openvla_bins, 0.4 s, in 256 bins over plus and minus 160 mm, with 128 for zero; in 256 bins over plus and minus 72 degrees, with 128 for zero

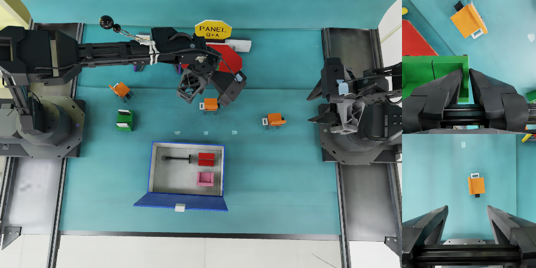R 275 -62 680, -48 19 86, 3 -97 23, 49. L -4 -137 789, 1 21 98, -56 81 -17, 8. Camera 869, 0 -22 -97

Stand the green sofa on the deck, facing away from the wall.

128 128 128 128 128 128 187 115 81 150 129 138 182 0
